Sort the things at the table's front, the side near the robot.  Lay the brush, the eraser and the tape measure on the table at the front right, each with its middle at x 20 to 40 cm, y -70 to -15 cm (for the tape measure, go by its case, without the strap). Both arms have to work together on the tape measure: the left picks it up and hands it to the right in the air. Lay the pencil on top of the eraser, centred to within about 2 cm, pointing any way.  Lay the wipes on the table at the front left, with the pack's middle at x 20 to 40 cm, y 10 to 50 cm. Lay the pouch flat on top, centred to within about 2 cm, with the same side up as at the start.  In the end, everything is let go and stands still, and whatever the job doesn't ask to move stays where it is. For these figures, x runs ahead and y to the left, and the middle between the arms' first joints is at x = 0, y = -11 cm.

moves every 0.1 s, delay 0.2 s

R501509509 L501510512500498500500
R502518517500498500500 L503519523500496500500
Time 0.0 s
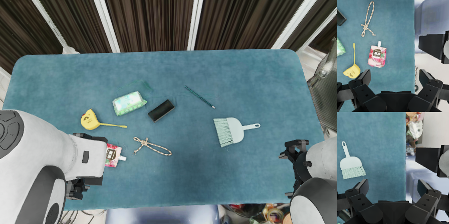C570 R578646260500600497498497400085e573559144 L451645264499600500498500400085e449559147

R504532530500497500500 L505536541499493500500
R506545538499496500500 L507551555498490500500
R508555545498495500500 L509562566496489500500
R509560548497494500500 L510566572495488499500
R511561550497494500500 L510567576495488499500
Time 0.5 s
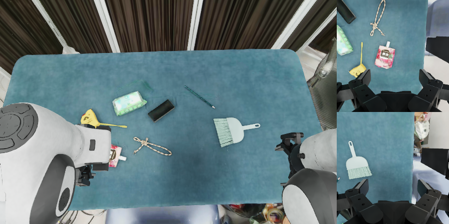C570 R578653269500600501500501400085e573556154 L452654276499600505505505400085e449555161

R511558552497494500500 L510566578495487499500
R511557554497494500500 L510565578496487499500
R511556555497494500500 L509564577497487499500
R511556555498494500500 L508564577497487500500
R510557555498494500500 L507564576498488500500
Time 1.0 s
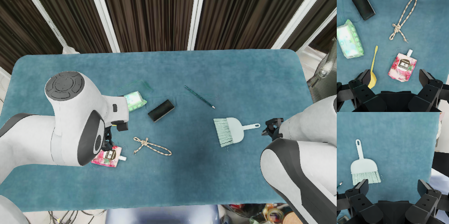C570 R581671284500600501506501400085e574551179 L455674299500600502518502402085e450553195

R509558555499494500500 L507564577498488500500
R509558554499494500500 L508564577498488501500
R508556552499494500500 L508562573498489501500
R508553549499495501500 L508559570499490501500
R507545542499496501500 L506549558499492502500
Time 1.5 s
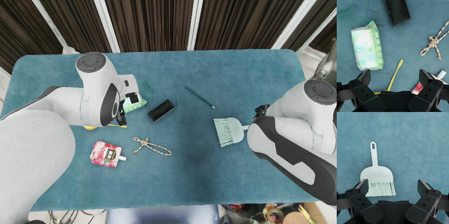C570 R584689301501600500513500401085e576556207 L458695325501600501533500405085e450565227

R506538536500497501500 L504538546500494502500
R504526524 L501524529500496502500
R503516515 L500513516499497502500
R502509508 L499505508499498502500
R501505505 L498502503499499503500
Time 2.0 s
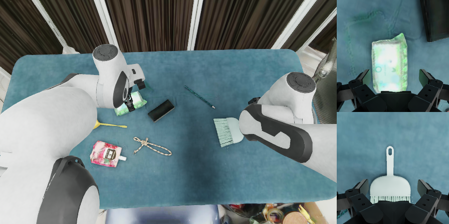C570 R585702313501600500517500401085e577564224 L461710342502600501540500408085e451580245

R501504504 L498503501499499503500
R501505503 L498504500498499503500
R501505503 L499504499
R502505502 L499503500
R501504502 L499503501
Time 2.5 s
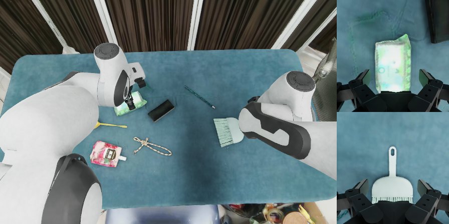C570 R585703315500600500517500402085e577565225 L460710343501600501541500409085e452581246

R500503501 L499503501
L499502501
hold
hold
hold
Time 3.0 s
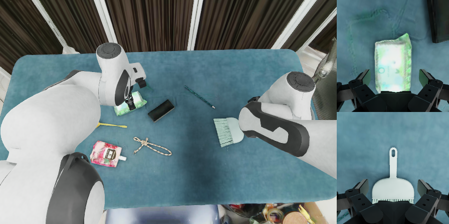C570 R586704315500600500517500401085e577566227 L460711343500600500542500409085e452582246

hold
R500511500500500500460 L500506501
R501520501500500500460 L500512503500501499500
R501522500499500500460 L500514504
R502525500499500500472 L500517504
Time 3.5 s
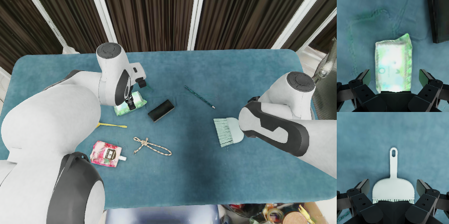C570 R586705315500600500517500401074e577566227 L460711343500600500542500409085e452582247

R502523501499500500488 L500517504
R502519503 L500515504
R502516503 L500514505
R502513503 L500512505
R501511502 L500511505503501499500
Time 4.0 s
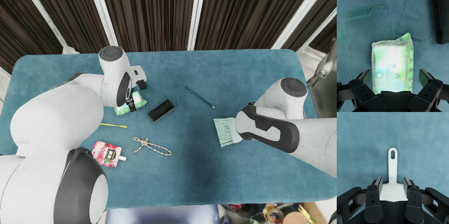C570 R586713315500600499517499401038e577570232 L460717343500600498542498409085e452585249

R501509501 L500509505503501499500
R501509500 L499509504
R501510500 L499509503
R500509500 L499509502
R500507500 L499507502
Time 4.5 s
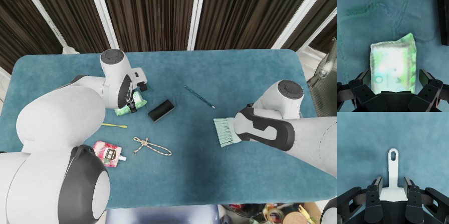C570 R586717315500600499517499401038e577572234 L460720343500600498542499409085e452587250

R500504500 L499505503
R500502501 L499503503
L500502503
L500501503
L500501503
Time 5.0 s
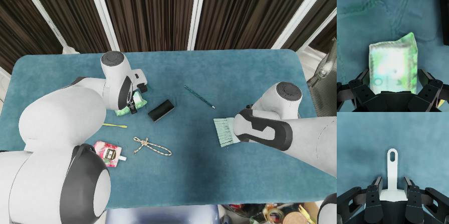C570 R586718315500600499517499401038e577573235 L460722343500600498542498409085e452588251

L499502502
hold
hold
hold
L499499498
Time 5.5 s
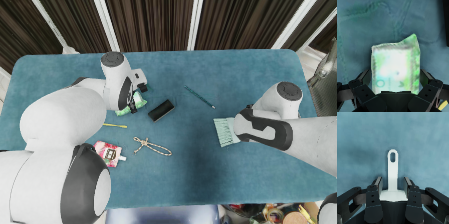C570 R587718315500600499517499401038e577573235 L460722344500600500542500409085e452588251

L499499498
L500499498
L500499498
L501498498
L501498499
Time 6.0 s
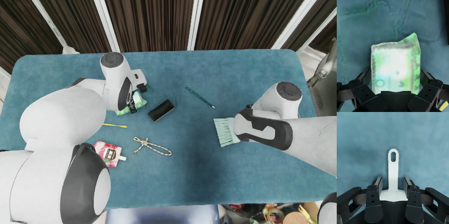C570 R586719315500600499517499401038e578573235 L460723344500600500541500409085e452588251

L502498499
R500500500500500500482 L502498499500500500495
R500500500500500500482 L502498499500500500495
R500499500500500500474 L502497499500500500484
R500499500500500500488 L501499500500500500489
R500499500500500500482 L501499500499500500460
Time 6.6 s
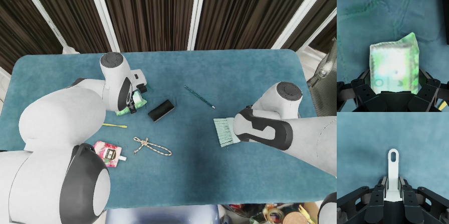C570 R586719315500600499517499401019e578573235 L460722344500600500541500409080e452588251

R500499499500500500482 L500500499499500500460
R500491499500500500482 L500493499499500500460
R500484499 L500485500499500500460
R500469499 L500470500
R500454498 L500455499
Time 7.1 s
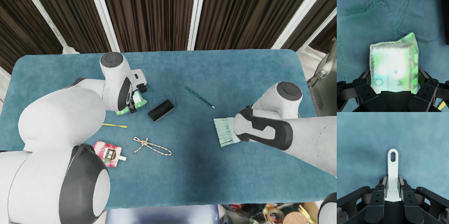C570 R586718315500600500517500401018e578573235 L460722344500600501541501409077e452587250

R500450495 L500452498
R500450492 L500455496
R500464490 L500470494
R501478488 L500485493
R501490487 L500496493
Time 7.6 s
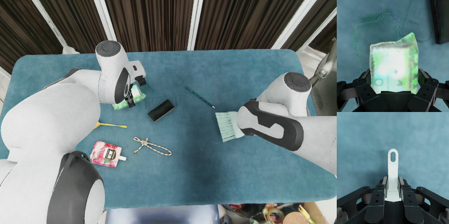C570 R586705318500600501517501402018e577568230 L460707345500600501540501409077e452582246

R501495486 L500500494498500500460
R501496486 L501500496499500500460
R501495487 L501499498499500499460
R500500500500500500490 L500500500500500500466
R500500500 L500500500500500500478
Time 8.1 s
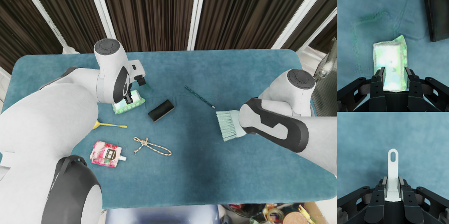C570 R586704317499600501517501401018e577567228 L460707344500600500540500409028e452580245

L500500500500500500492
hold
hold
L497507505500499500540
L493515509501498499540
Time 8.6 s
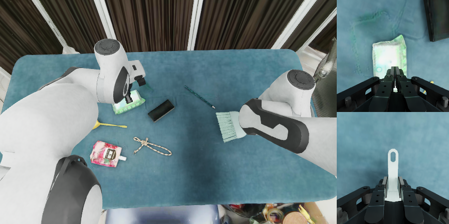C570 R586704317499600500517500401018e577567228 L460707343500600500540500408001e452580245

L493515509501498499540
L494514509501498499540
L498511510501499499540
L500508512502500499540
L502506512502500499536
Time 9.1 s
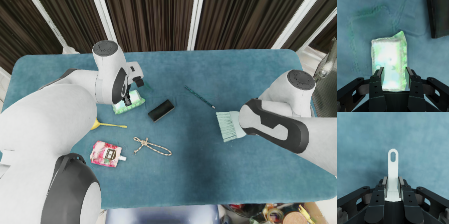C570 R586704317499600501517501401018e577567228 L458709342500600498541499409050e451581246

L502505513502499499524
L502505511502499499512
L501505508
L501504505
L500502502
